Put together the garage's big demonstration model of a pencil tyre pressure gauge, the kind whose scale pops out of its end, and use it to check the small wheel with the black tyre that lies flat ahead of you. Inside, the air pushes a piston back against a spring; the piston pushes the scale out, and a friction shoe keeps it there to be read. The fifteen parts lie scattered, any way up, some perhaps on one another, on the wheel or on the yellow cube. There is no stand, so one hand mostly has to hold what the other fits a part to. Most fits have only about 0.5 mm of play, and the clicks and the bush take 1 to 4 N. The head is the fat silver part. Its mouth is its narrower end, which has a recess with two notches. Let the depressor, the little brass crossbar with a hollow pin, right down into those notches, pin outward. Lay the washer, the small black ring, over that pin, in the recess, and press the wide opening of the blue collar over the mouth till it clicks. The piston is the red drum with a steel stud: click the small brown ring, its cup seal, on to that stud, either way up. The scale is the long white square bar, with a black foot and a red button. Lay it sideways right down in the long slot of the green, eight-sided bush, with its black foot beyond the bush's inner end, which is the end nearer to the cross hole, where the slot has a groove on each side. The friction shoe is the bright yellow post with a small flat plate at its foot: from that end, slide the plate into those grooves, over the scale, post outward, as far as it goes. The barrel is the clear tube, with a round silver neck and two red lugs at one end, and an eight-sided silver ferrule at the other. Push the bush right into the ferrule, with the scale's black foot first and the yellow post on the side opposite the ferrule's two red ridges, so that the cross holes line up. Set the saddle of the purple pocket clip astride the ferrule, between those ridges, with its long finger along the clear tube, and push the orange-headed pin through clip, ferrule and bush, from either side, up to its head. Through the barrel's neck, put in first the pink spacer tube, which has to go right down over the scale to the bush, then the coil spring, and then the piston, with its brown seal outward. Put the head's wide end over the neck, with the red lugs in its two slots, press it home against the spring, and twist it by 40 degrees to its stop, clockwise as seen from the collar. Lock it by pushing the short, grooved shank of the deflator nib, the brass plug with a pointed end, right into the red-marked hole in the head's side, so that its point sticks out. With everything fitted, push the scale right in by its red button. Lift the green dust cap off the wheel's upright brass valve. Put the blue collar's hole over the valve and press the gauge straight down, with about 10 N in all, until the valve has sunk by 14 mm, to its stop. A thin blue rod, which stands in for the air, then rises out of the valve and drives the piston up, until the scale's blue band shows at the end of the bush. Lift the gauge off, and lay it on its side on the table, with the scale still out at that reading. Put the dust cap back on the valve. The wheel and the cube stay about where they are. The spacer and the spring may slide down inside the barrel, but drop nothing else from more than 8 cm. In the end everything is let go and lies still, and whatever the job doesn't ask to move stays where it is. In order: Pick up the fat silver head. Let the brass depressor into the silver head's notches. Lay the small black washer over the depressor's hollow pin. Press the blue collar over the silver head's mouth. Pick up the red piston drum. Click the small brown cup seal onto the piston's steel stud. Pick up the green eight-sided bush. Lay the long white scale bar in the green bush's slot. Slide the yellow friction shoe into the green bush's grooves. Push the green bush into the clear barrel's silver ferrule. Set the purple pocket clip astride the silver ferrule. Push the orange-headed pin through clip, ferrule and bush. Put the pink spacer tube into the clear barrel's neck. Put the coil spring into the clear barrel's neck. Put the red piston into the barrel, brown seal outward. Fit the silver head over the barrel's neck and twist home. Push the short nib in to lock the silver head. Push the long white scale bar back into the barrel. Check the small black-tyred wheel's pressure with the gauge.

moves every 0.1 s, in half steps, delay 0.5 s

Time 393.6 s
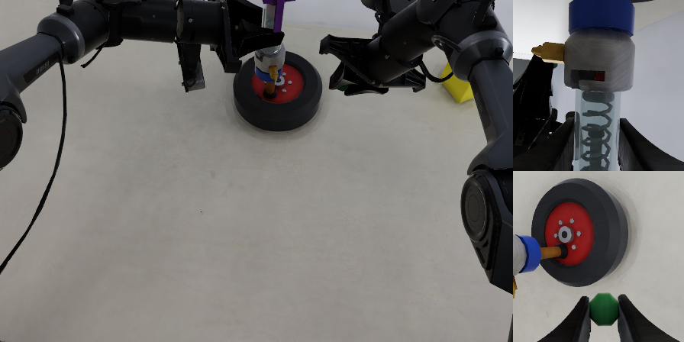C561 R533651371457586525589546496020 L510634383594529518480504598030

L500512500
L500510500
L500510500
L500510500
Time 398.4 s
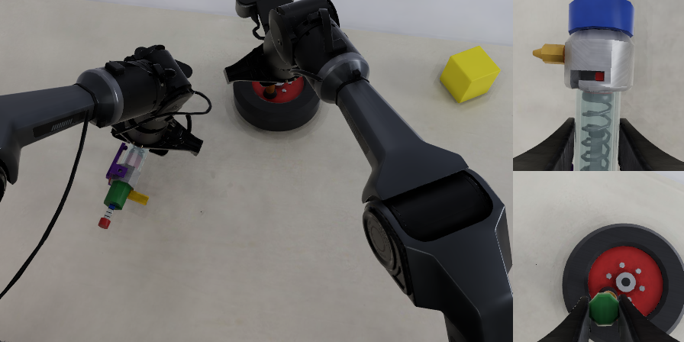C561 R507654380481586547593501536020 L456670358470591528587538470030

L491506507503510510490
L489506508503510510490
L491508507503510508490
L491508505503510508490
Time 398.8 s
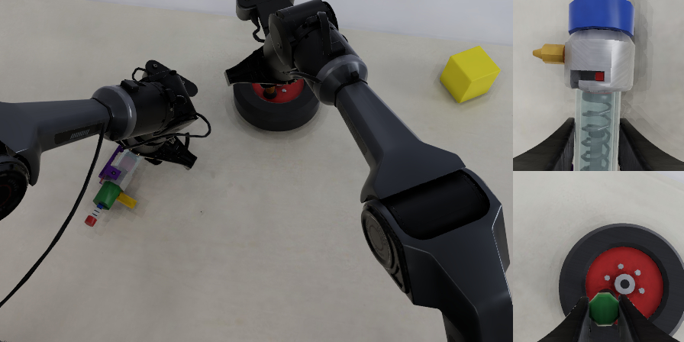C561 R507655380482586548593500536020 L455676359467589531583543465030

L490506503501508508490
L494506503501504506490
L496504501
L500504500
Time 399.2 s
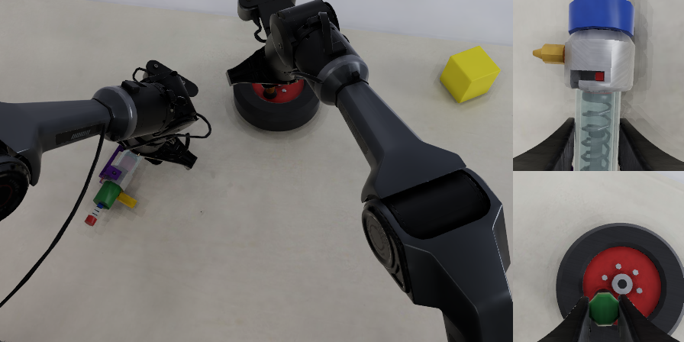C561 R508655380482586548594500535020 L455676360467589532582544464030

L500504498
L500504498
hold
hold
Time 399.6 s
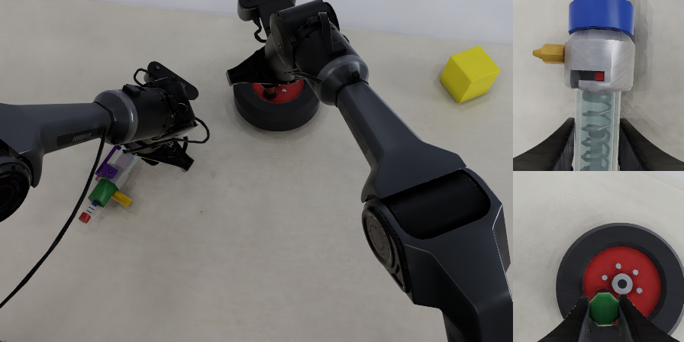C561 R508655380482586548594500535020 L454676360465587534579547462030

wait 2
R500500502 L500502500500498500514
R501502504 L500502500500498500514
R499502504 L500502500500500498512
R499504504
R499502504 L507476495
R499502504 L512460486
R499500504 L515450482
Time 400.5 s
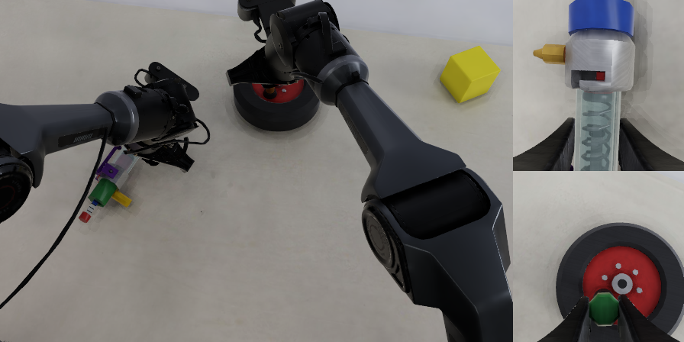C561 R508655380482586548594500535020 L454677360464587534580547463042

R499500504 L512460484
L512464484
L510468484
L510466484
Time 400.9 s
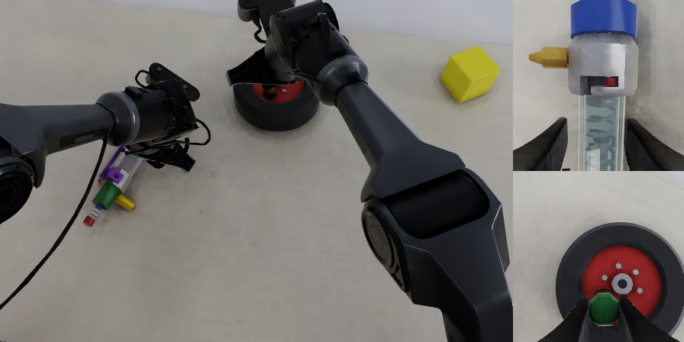C561 R508656380482586547594500535020 L454676360465587535580547462042

L510466486
L510468488
L508470489
L508472489
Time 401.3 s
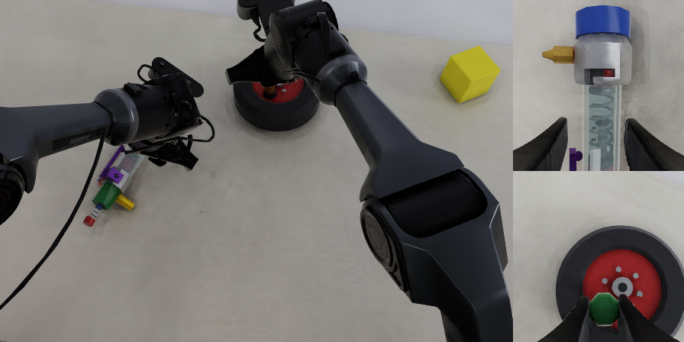C561 R507656381482586548594500535020 L456671358465587535579547461042

L508472487
L506476489
L505482491
L503486493
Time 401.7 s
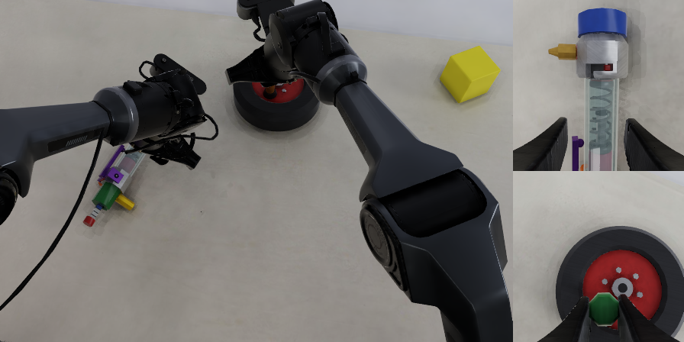C561 R507656381482586548594500535020 L458668357465587535579547461042

L503488493
L503488493
L503488495
L501488496
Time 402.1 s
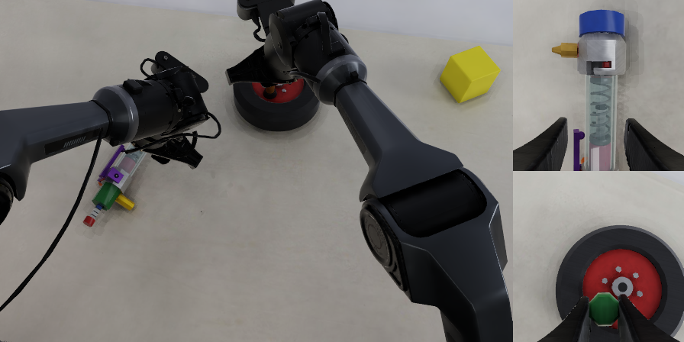C561 R507656381482586548594500535020 L458666356465587535579547461042

L502492498
hold
hold
hold
hold
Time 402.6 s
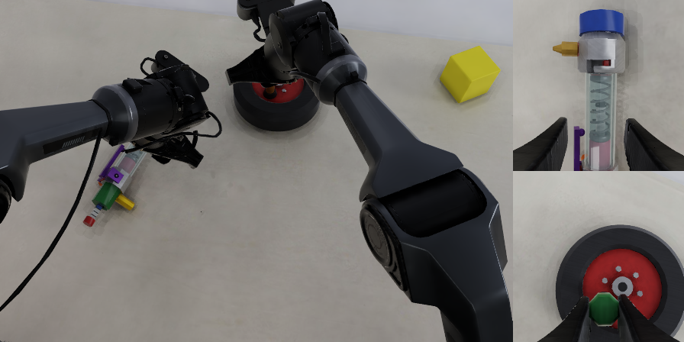C561 R507656381482586548594500535020 L459665356465587535579547461042

R498502498
R498504498
R498510498
R498516498
R498520498
R496520501
R494518501
R496520501
R496518501
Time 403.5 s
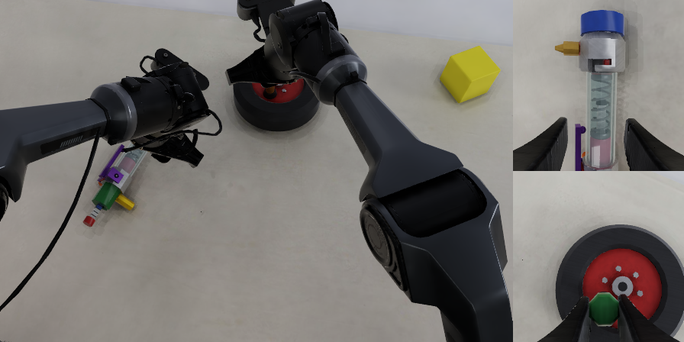C561 R507656381482586547594500535020 L459664356465587535579547461042

R496514501
R496510499
R496508499
R496508499
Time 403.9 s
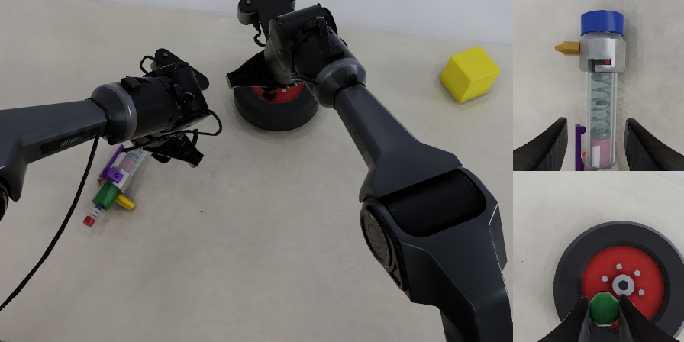C561 R507658381482586548594500535020 L459664356465587535579547461042

R496508499
R496506499
R496502499
hold
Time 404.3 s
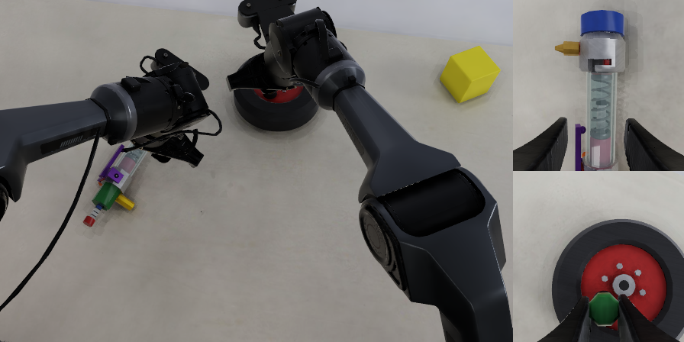C561 R507659381482586547594500535021 L459664356465587535579547461042

hold
hold
R498500500500500500516
R500500500500500500516
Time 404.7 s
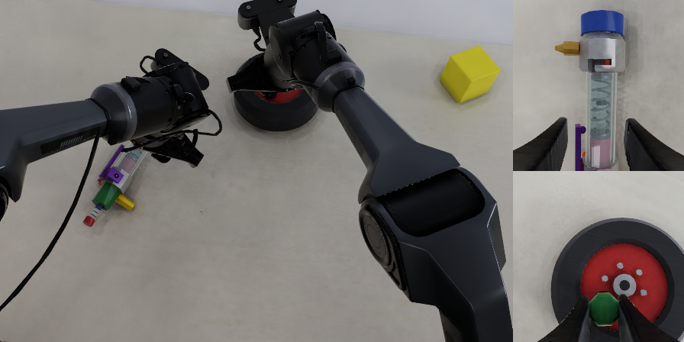C561 R507660381482586548594500535021 L459664356465587535579547461042

R500500500500500500513
hold
hold
hold
hold
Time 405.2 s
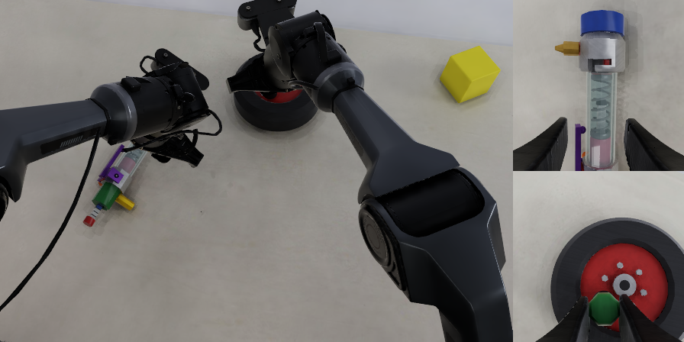C561 R507660381483586548594500535035 L459664356465587535579547461042

hold
R503486493
R506472485
R510452474
R514428470
R515418465
R514418461
R512444472
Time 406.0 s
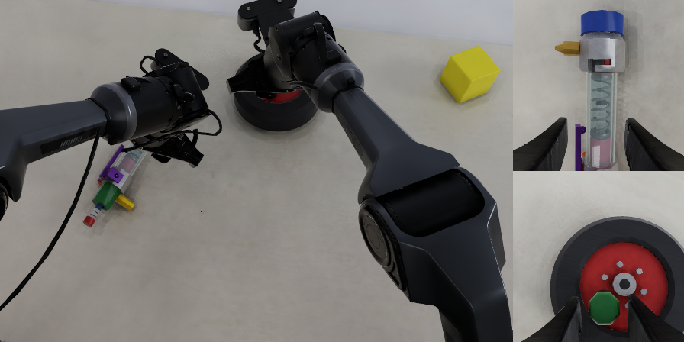C561 R508661380483587547594500535035 L459664356465587535579547461042

R510470482
R506488489
R505494491
R505492493
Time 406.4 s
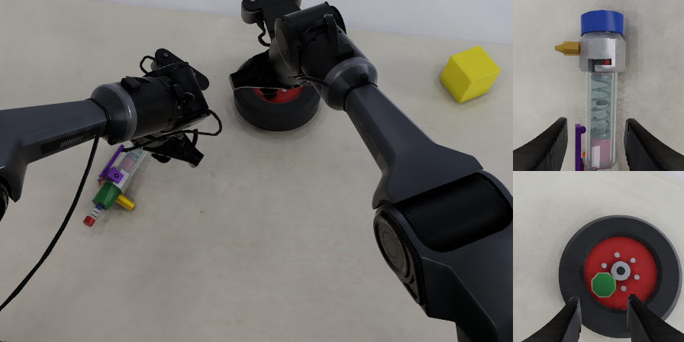C561 R509652376482586548594500535035 L459664356465587535579547461042

R503488493
R503490495
R504492497
R502494500
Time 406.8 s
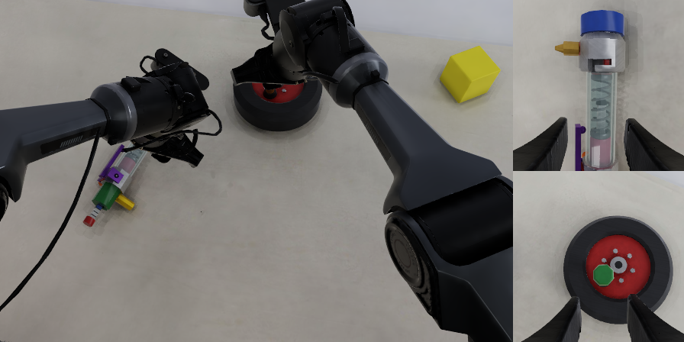C561 R510647374482586548594500535035 L459664356465587535579547461042

hold
hold
hold
hold
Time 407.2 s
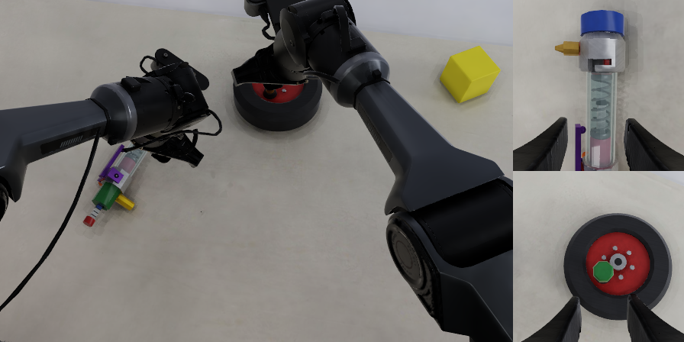C561 R510646373483586548594500535035 L459664356465587535579547461042

hold
hold
hold
hold
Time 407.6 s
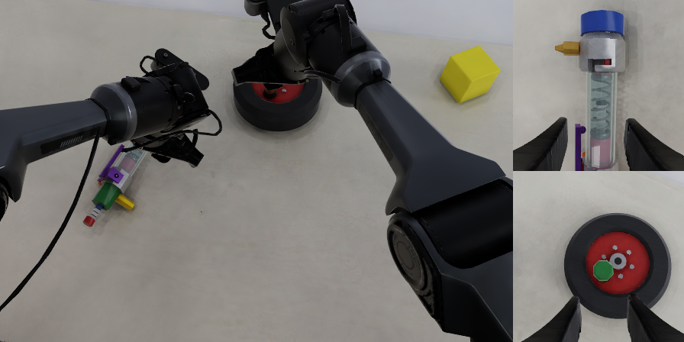C561 R510646373483586548594500535035 L459664356465587535579547461042

hold
hold
hold
hold
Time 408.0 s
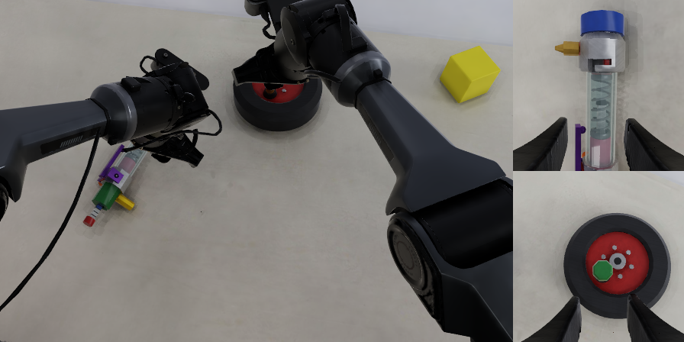C561 R510646373483586548594499535035 L459664356465587535579547461042

hold
hold
hold
hold
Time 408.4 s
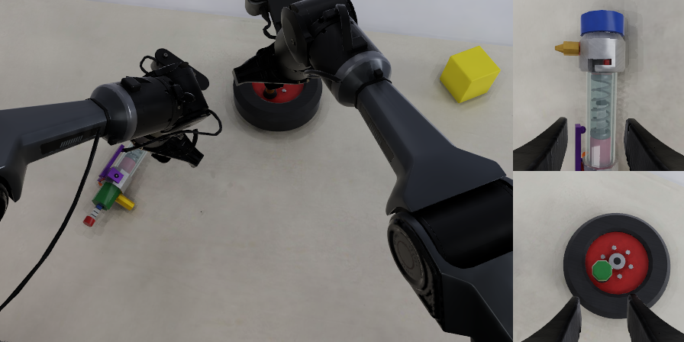C561 R510646373483586548594499535035 L459664356465587535579547461042

done
